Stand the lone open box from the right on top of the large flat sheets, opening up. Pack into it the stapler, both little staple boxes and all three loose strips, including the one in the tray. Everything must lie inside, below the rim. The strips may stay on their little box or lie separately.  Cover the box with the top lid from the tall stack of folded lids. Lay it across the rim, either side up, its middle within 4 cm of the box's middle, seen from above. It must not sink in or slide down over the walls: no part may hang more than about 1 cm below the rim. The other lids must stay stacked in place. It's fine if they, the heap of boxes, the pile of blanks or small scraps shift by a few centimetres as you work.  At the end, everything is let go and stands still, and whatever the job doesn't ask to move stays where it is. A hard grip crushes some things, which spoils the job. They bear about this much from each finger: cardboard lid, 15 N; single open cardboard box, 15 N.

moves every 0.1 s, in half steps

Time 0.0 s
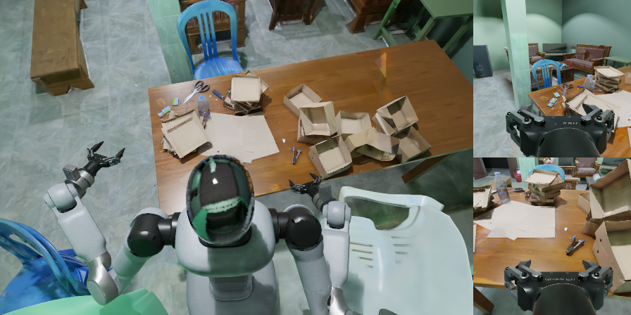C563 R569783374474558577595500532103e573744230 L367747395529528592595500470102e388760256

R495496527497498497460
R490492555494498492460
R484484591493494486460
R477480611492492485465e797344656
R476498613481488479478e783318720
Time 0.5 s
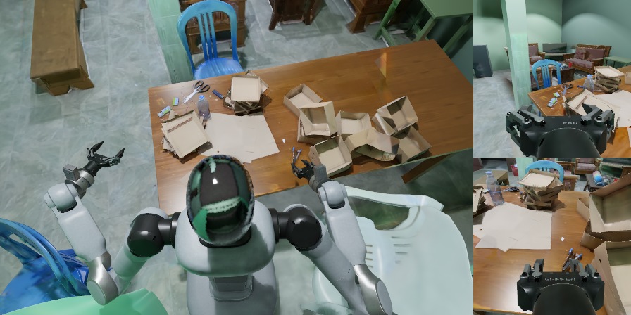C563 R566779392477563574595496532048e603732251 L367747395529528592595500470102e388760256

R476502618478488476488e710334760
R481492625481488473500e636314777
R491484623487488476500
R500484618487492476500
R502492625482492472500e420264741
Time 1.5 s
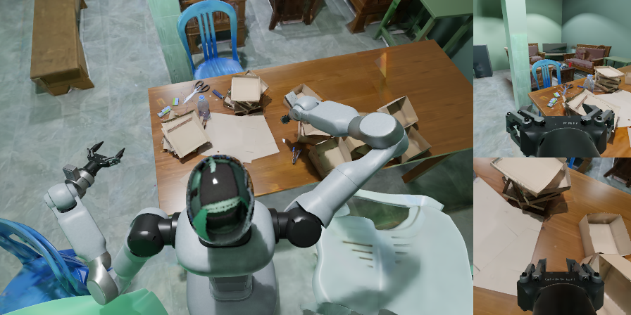C563 R559775451494588546583479551041e601660351 L367747395529528592595500470102e388760256

R529508624487494481500e375492604
R553520618487496481500
R563528611487498481500
R568538602489500485500
R562540594490498487500e407594570
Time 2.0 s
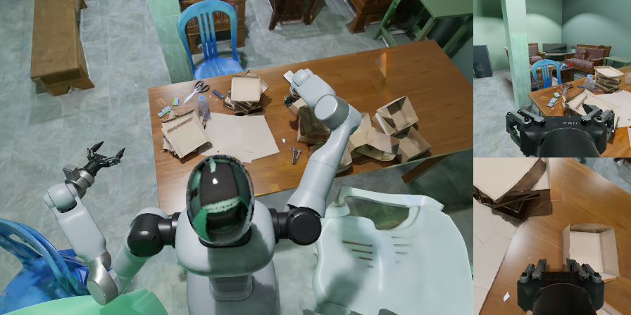C563 R569783477503594534578477558041e576668372 L367747395529528592595500470102e388760256

R554544569493500489500e424590553
R536540554499500492500
R519524527
R509506511
R500496506
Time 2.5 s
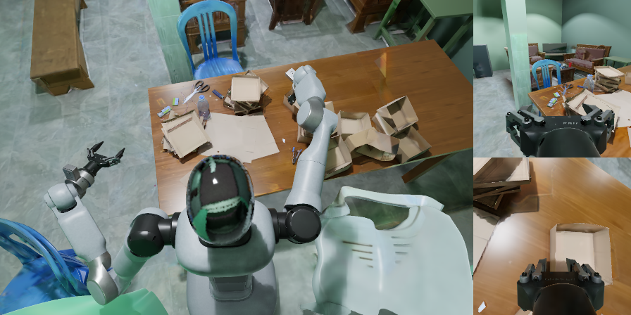C563 R576789485507595532577475559041e566683379 L367747395529528592595500470102e388760256

hold
hold
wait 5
R502518504
R502536510
R502548510500498500500
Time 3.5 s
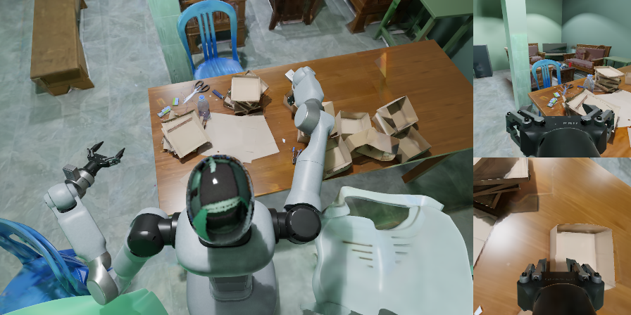C563 R576792486507595532577475559041e565687380 L367747395529528592595500470102e388760256

R504544511
R505530510
R504520508
R502508507501500498465
R503502503501500498465
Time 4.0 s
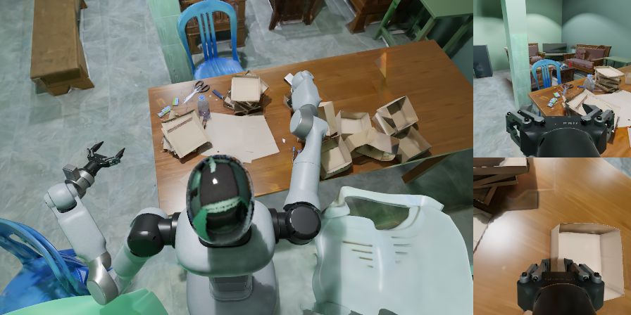C563 R576800488507594532576474560021e563696381 L367747395529528592595500470102e388760256

R502498501500500500476
R500498500500500500494
hold
hold
hold
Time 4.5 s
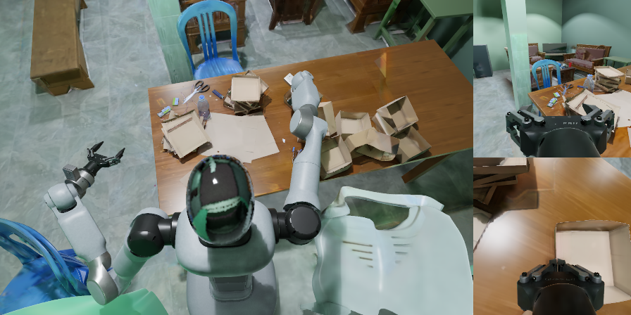C563 R576800488507594532576474560003e562696381 L367747395529528592595500470102e388760256

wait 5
R485496508
R467492517
R454470514497498503500
R458452506496500505500
R474428499495500506500
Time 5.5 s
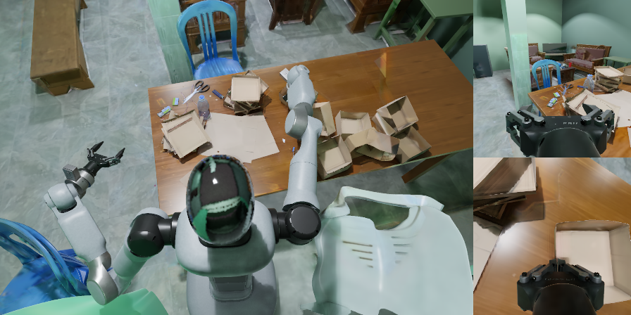C563 R568793489504596529577479560003e559696382 L367747395529528592595500470102e388760256

R475418489494498508500
R485432490495500506500
R491452489495500506500
R496482492
R503494500
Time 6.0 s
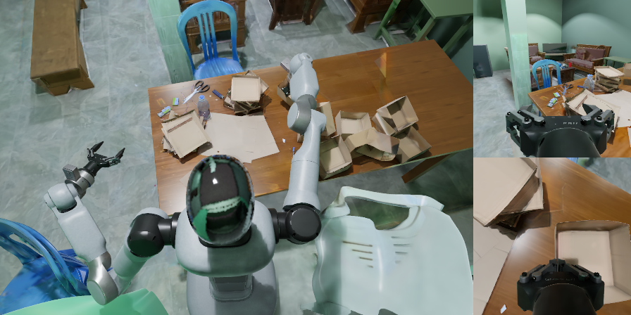C563 R564780488499597526578485561003e559688381 L367747395529528592595500470102e388760256

hold
Re501494498
R501502498e501492498
R500502497e501492498
hold
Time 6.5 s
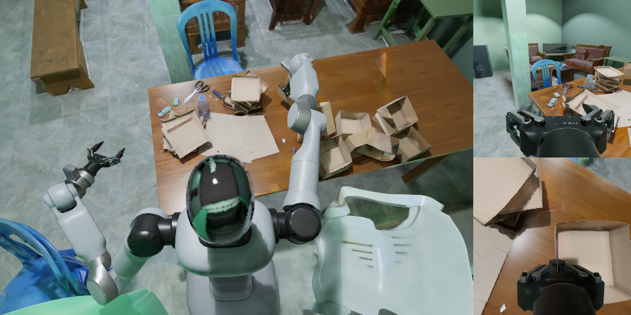C563 R565781488499597526578485561003e559687381 L367747395529528592595500470102e388760256

hold
hold
hold
R488476493504502501500
R476454485506504502500
R455426467505506507500
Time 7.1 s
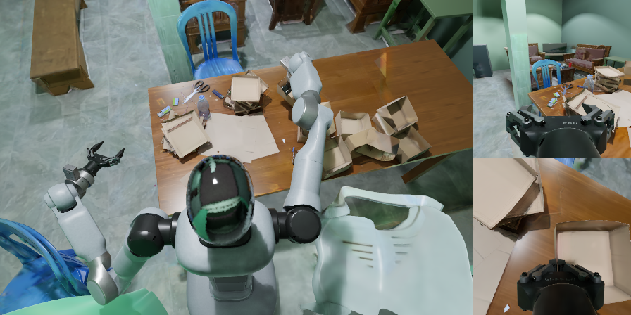C563 R563776487500596529579483559003e561678380 L367747395529528592595500470102e388760256

R444418458506506508500
R434416445506506508500
R435420440506508505500e488380446
R434436429505508504500
R428446424503506503500
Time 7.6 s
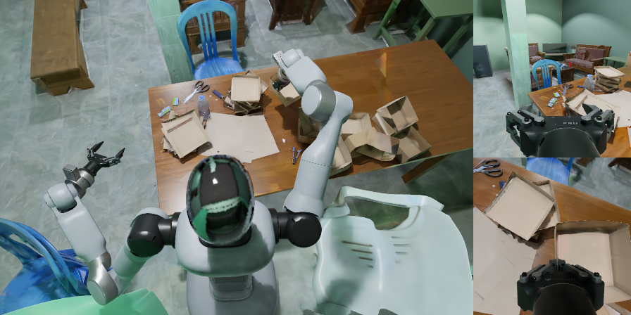C563 R546754474497593536585483549003e563647366 L367747395529528592595500470102e388760256

R422466413502506504500
R420480409502508504500
R417504406499508504500
R418520408497506503500e475460468
R416536416496506502500
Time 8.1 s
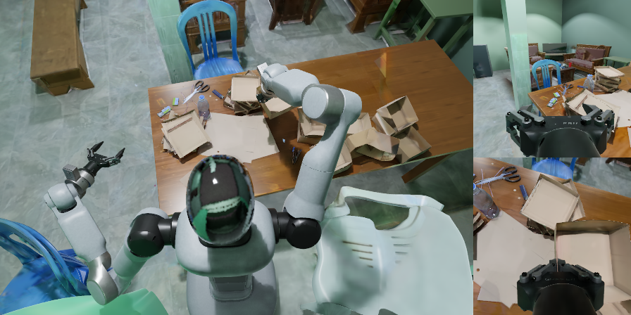C563 R527752453497593538590486541003e560634356 L367747395529528592595500470102e388760256

R414544428496508502500
R410554440495510503500e489520522
R409560447493512502500e500538537
R401570456490512505500
R402572464492510504500
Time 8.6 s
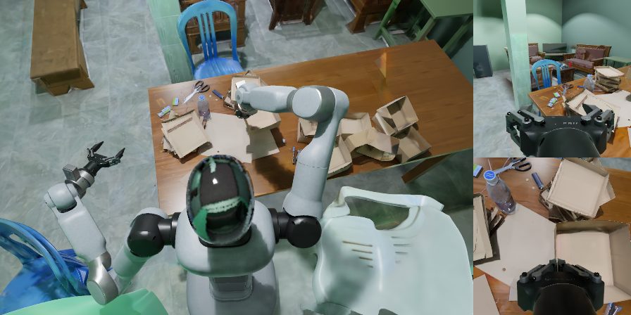C563 R506766440501594534594488530003e556642363 L367747395529528592595500470102e388760256

R403574473493512505500
R400576476491514508500
R400578482491512508500e494650563
R404578487491514508500
R426578492493510505500
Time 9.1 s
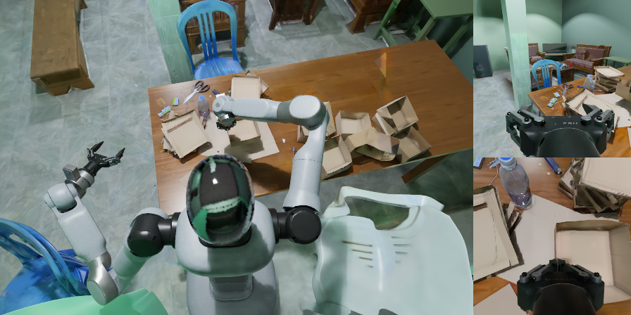C563 R484785436502596527598492520003e558675379 L367747395529528592595500470102e388760256

R446574496495506503500e465592523
R476556501e493584515
R487542497
R494524500
R496518502e510548501
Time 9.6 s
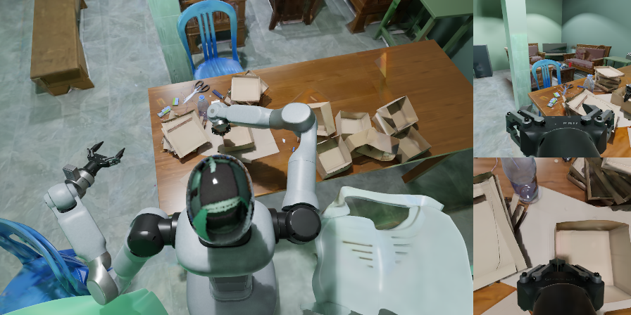C563 R479796436502596526598493518003e555689382 L367747395529528592595500470102e388760256

R497512500e510542501
R497508495
R499500502500502500525
R502500501500502500525
R499500502500502500518
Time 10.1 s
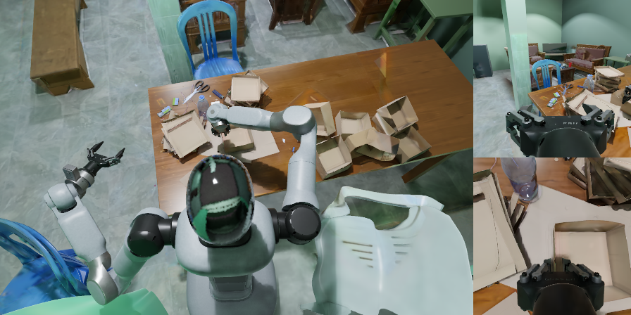C563 R479798436502597526598493518024e556693382 L367747395529528592595500470102e388760256

R498500499499500502506
hold
hold
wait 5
R500478494
R499454489
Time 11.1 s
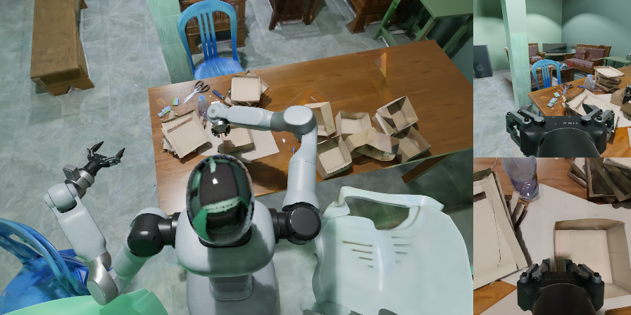C563 R479795434502597525598494518027e558692382 L367747395529528592595500470102e388760256

R519436484503504500519
R542436478504508501519e564488486
R577462474504512501514e592504478
R594490469505514504500
R606506464503516503500
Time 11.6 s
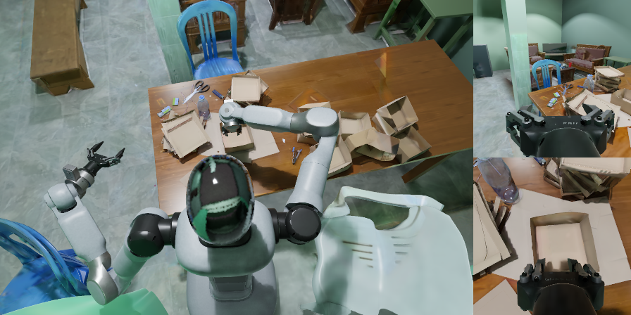C563 R495786429502596528600495507046e575690377 L367747395529528592595500470102e388760256

R606506464504516501500
R608502468504516501500
R608504468504516501500
R608508471504518501500
R605510468504516501500
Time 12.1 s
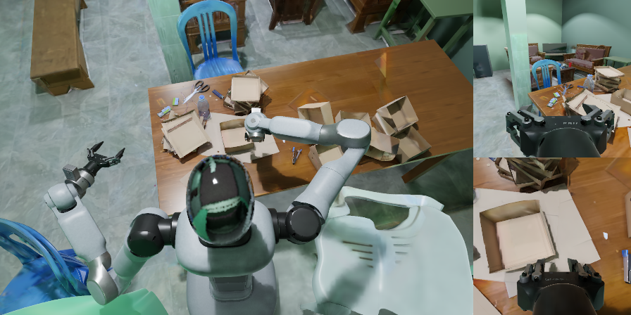C563 R520787422505595531600497493046e597690365 L367747395529528592595500470102e388760256

R608512471504516501500
R607516470504518501500
R605518471504518501500
R604520470502516501500
R607524470503518500500
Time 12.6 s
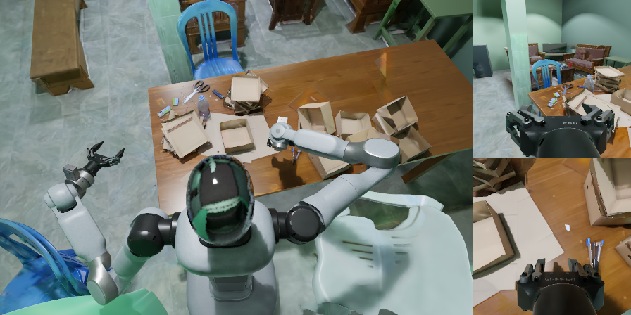C563 R550791415509593534597499476046e616691345 L367747395529528592595500470102e388760256

R607526470503518500500
R600532472502516501500e539500429
R595534478503516500500e531498435
R569536490503512500500
R543540499500508500500
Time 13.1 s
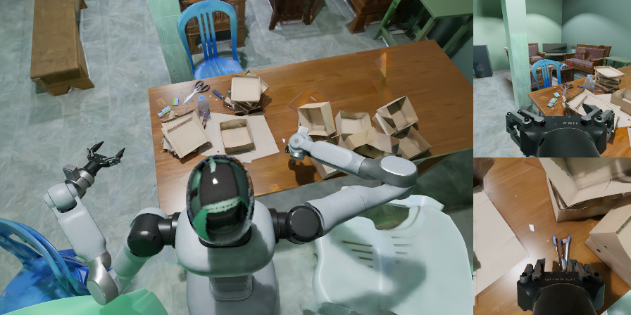C563 R570799411513593535594501465046e624693330 L367747395529528592595500470102e388760256

R524526502
R512510502
hold
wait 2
R506516508
R511532512
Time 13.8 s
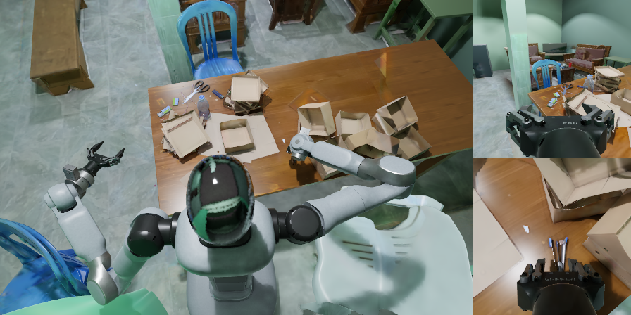C563 R573803412513593535593500464046e624693331 L367747395529528592595500470102e388760256

R515540510
R512538510
R509528508e490490521
R509520505e490486518
R506506505501500498467
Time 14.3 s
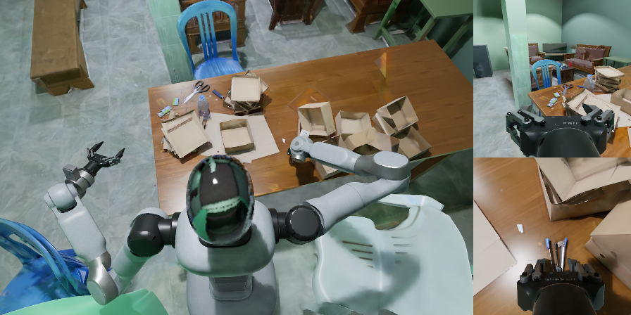C563 R575811414514593535593500463042e622693335 L367747395529528592595500470102e388760256

R505502504501500498467
R500498503500500500476
R500498500500500500492
R502498501500500500493
R502498501500500500493
R500500500500500500493
R500500500
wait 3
R495474503500498500490
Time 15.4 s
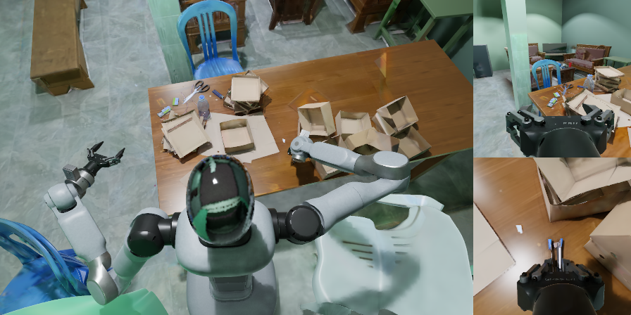C563 R575810414514593535593500464020e622693336 L367747395529528592595500470102e388760256

R489448507
R457440529502488501490
R427446546502478501490
R410452555503472500490
R407458558503472500490
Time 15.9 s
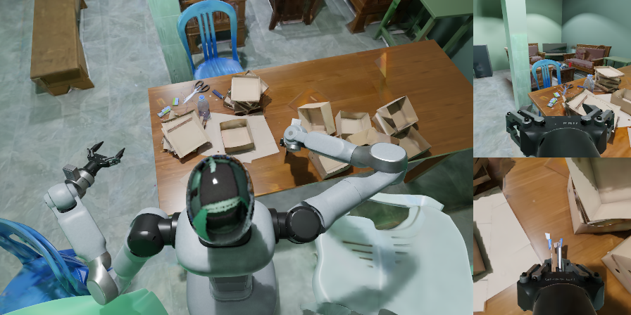C563 R561798422508593537598500479020e618688342 L367747395529528592595500470102e388760256

R403464559502472501490
R403464562503472500490
R403466559503472500490
R401470558502470501490
R401474558502470501490
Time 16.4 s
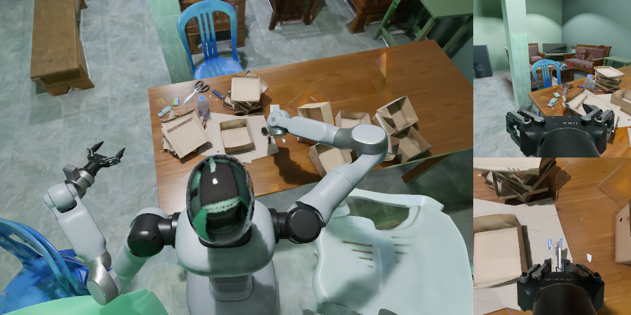C563 R535790436497593538600501506020e605685358 L367747395529528592595500470102e388760256

R403476559503472500490
R399482551501468498490e425476557
R395490544500466500490e421472554
R403496525501466498490
R408502506501464498490
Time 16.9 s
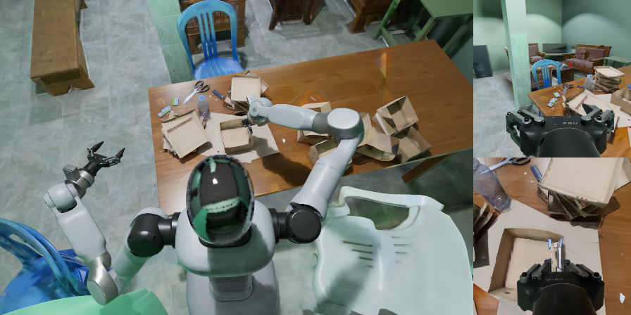C563 R509787445486592536593500536020e587680370 L367747395529528592595500470102e388760256

R413514476498462499490
R417522456498462499490e445470522
R436544454498470499490e446472520
R458560462501476496490
R484572476500488497490
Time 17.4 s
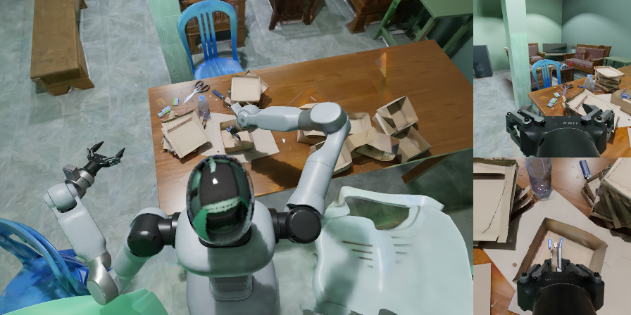C563 R493796437478592531580499559020e576679375 L367747395529528592595500470102e388760256

R492576485e467520517
R501556496e468506513
R504538498
R502526501500500500504
R500524500
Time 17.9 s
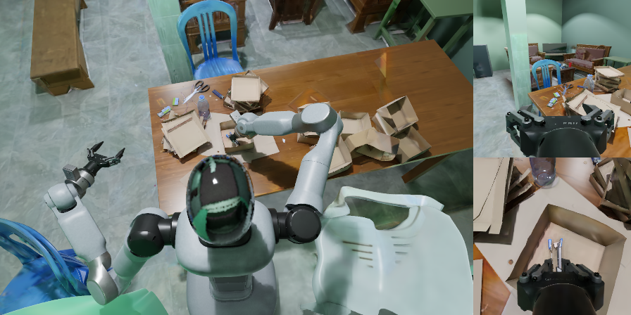C563 R492807436477592531580500560020e572682378 L367747395529528592595500470102e388760256

R500514497500500500490e487498502
R500506497e490492502
R500500500500500500519
R498500499499500502519
R498500499500500500515
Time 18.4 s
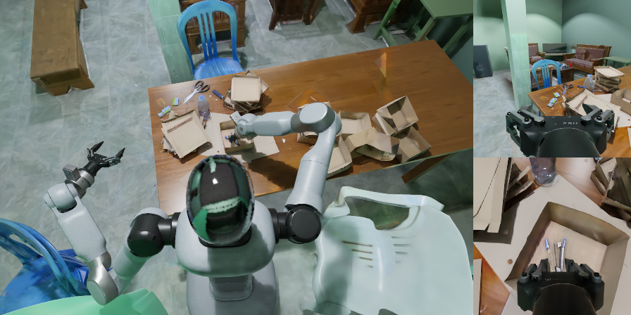C563 R492809436477592531580500560035e570682378 L367747395529528592595500470102e388760256

R500500500500500500505
hold
hold
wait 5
R501478498 L511512525497498500460
R501456498 L520524548492496501460
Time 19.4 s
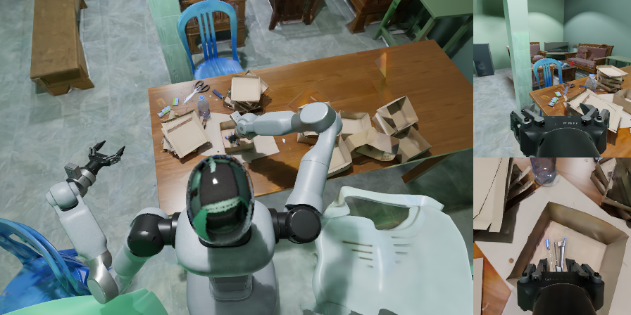C563 R492808435477593530580500560038e571681378 L367748397528529592596499471092e388761257

R502428501 L538534576487496502460e467492533
R503416500 L543540591486494504474e457488545
R521414515504490495500e504422477 L552546596485496503486
R540418531508482491500e496418473 L551546598486496501494
R562432550512476486500 L545550596485494503500
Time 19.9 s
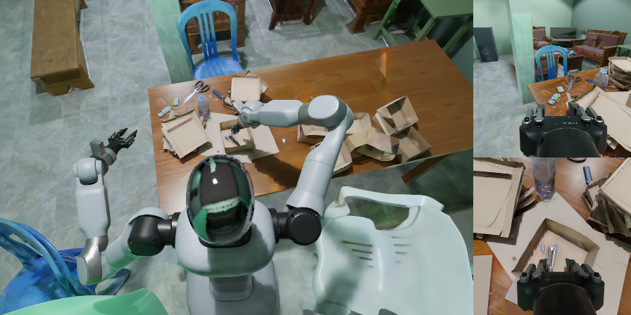C563 R497787439478593530574496568038e573664372 L378759423521541589598498478048e374754271

R569444558512472486500 L544556594482494503500e414426574
R578450563512474486500e490446478 L542554596483494504500e429432594
R575448563513474485500e478440479 L539554596483494504500
R578446566514472483500 L541556594482494503500
R575446563513472485500 L538552598483492504500e481458625
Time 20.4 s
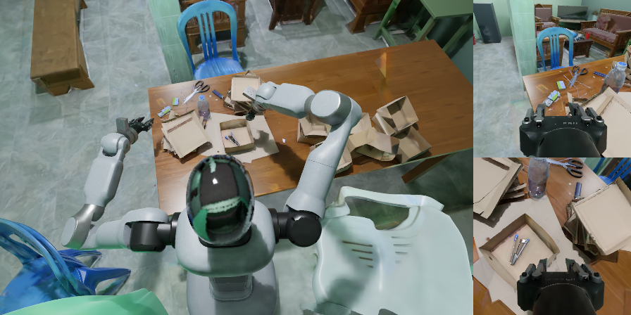C563 R514774453480592534550480584038e572653367 L390772448515554583599497485048e362742297

R575446563513472485500 L534554596483492504500e495460627
R574446565512472486500e492476488 L532556595483492504500
R574448565512474486500e494484492 L531558597483492504500
R574448565513474485500 L535560595483492504500
R557456550512480489500 L528560594483490504500
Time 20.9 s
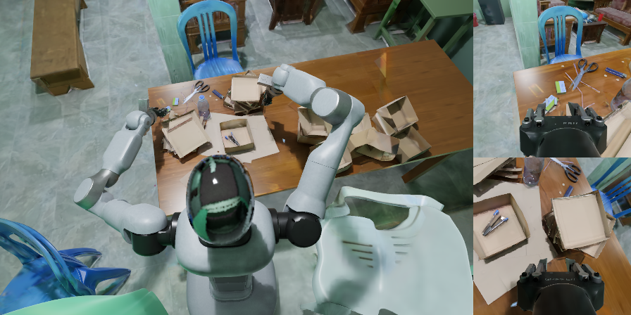C563 R531762467482591538524467591038e571650365 L400786473508566575600498491048e368735329

R546466539509486492500 L528562594483490504500
R523482519504492495500 L521562591485492506500
R512492510 L516562584486492504500
Re510506501 L503556565490492502500
Re511508499 L496548549493494502500e558474559
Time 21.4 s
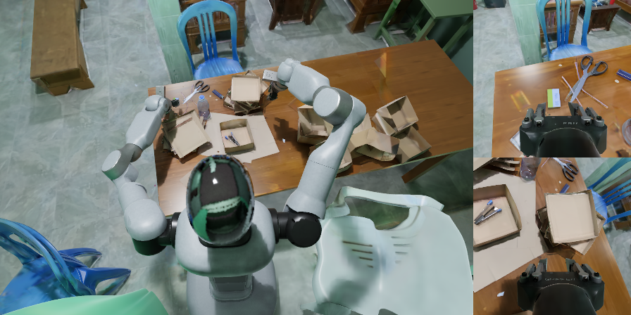C563 R536759471483590540518463591038e572649365 L409800494503573568600499496048e387731354

L483530523496496502500e525476532
L484508507
L490504499
hold
hold
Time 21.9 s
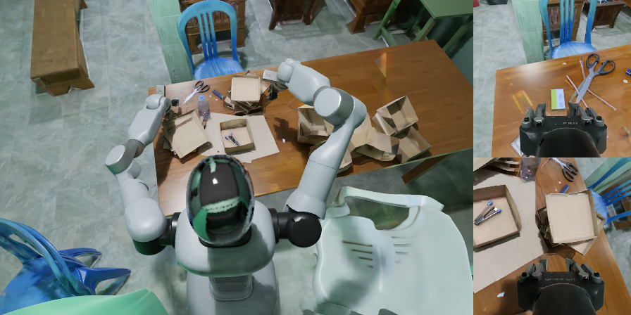C563 R536759471483590540518463591038e573650365 L407802495502574567600500497048e390729357

hold
hold
hold
L501508514
L503516531500502500500
L503526534
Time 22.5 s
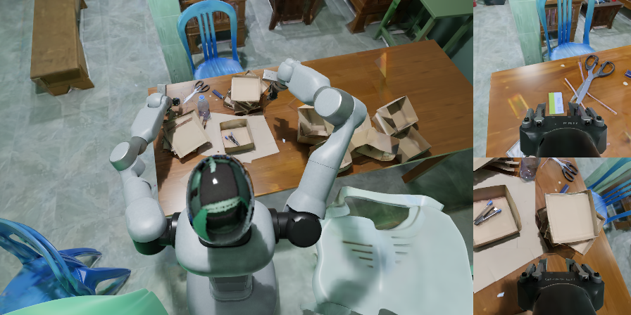C563 R536759471483590540518463591038e573650365 L409804500503574567600499496048e395728361

L494532529
L488534521
L489530519
L490522515
L489518509
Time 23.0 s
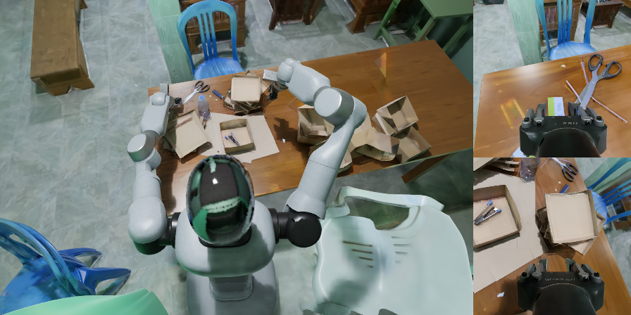C563 R536759471483590540518463591038e573650365 L409810505503574567600499496048e409725368

L489510504499498502475
L490504499499498502476
L493502499500500503483
L500502500499500502493
L501502498500500500493
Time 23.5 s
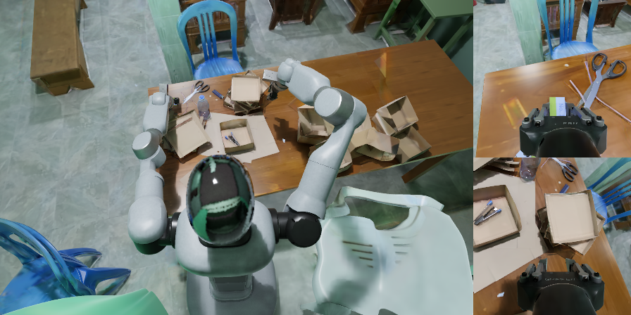C563 R536759471483590540518463591038e573650365 L407811506502574567600500497031e413724370

L501502498500500500493e491500498
L503502497
hold
hold
hold
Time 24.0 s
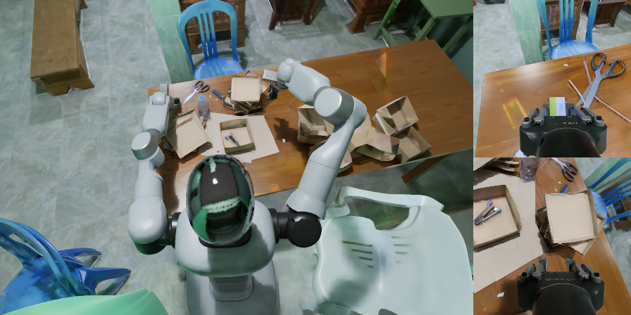C563 R536759471483590540518463591038e573650365 L408811505502574567600500496031e412724369

hold
hold
hold
hold
hold
L500474497
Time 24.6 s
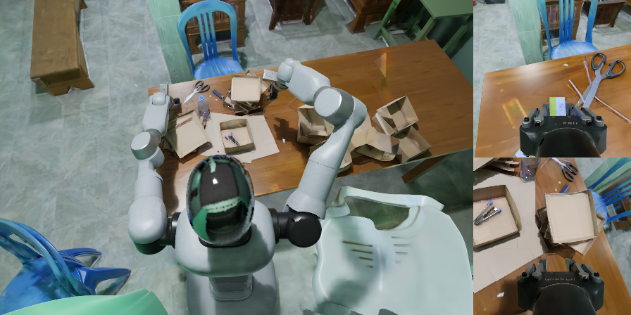C563 R536759471483590540518463591038e573650365 L407811505502574567600500497031e410725368

L504448493
L528420474506504500490
L560414454507508498490
L579418434507510498490
L588416430508510499490
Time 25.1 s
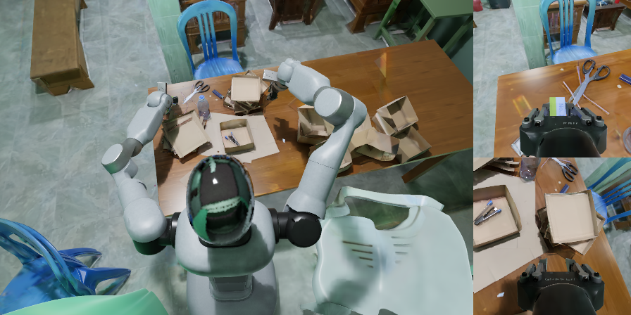C563 R536759471483590540518463591038e573650365 L411794493500573569600502498031e386726356

L587424424506508500490e435492453
L584430422506508500490e444482461
L587440422507508501490
L588454417506506500490
L597470419504506498490
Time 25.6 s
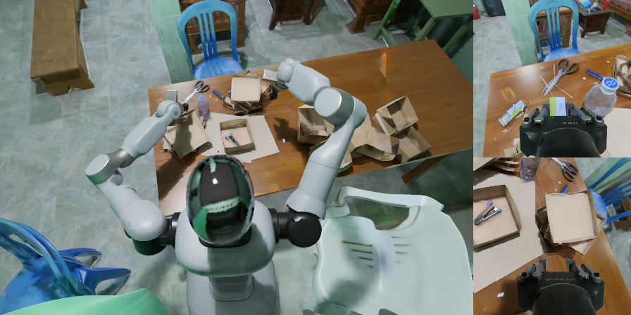C563 R536759471483590540518463591038e573650365 L429781473501570571600503495031e375726346

L597478425504504498490e492496494
L605498431e505494510
L605508437
L613516446498504499490
L618518453
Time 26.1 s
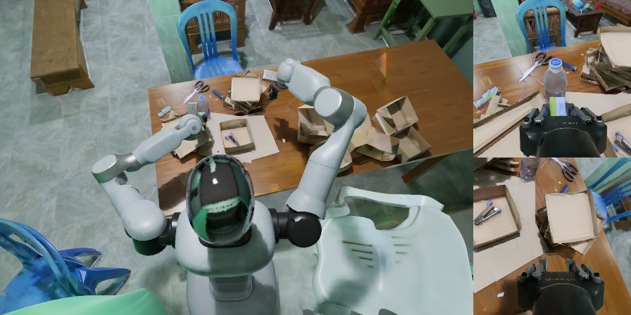C563 R536759471483590540518463591038e573650365 L454782457502570572600502495031e380729349

L616518465497502500490e560516543
L616522467496502499490e566512545
L615518479
L609520482496500499490
L612524485
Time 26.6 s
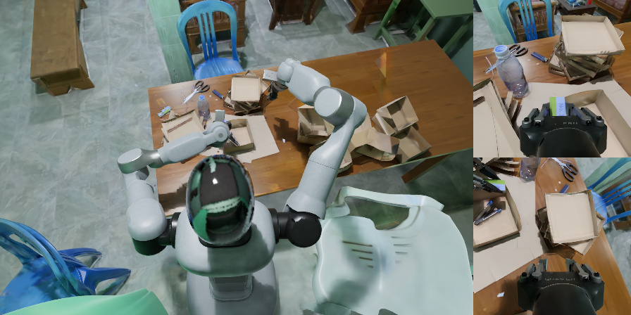C563 R536759471483590540518463591038e573650365 L484787450503572569600501494031e398735359

L611524489496498499490
L590542492
L571554497496498499490
L533572499
L512570502e515516494
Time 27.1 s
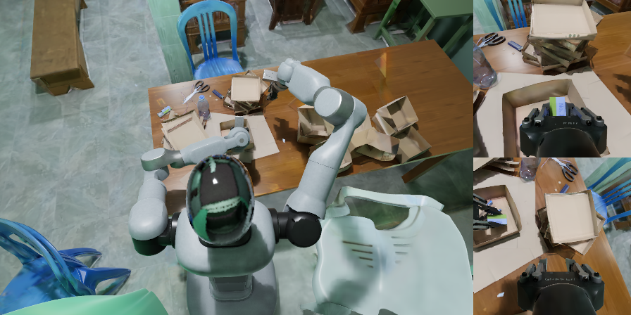C563 R536759471483590540518463591038e573650365 L502800448504574567600500494031e415740362

L493560502e502510494
L499540502
L503524503
L504520501
L504510501
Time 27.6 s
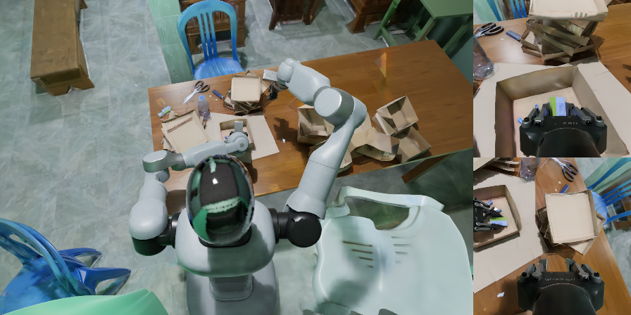C563 R536759471483590540518463591038e573650365 L501809448503574567600501495031e416742361

L504504501
L504498501501502498514
L504498501501502498511
L502498501500500500509
hold
